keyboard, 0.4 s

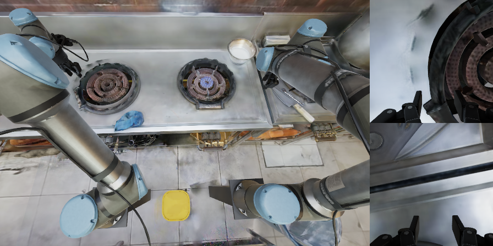R 442 653 494, 0 100 0, -14 0 -99, 50. L -581 698 560, 0 100 0, 99 0 -17, 50. Camera 768, 3 93 37, 100 -3 0

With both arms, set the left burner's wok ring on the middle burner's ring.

R> a110 f1 w2 q15
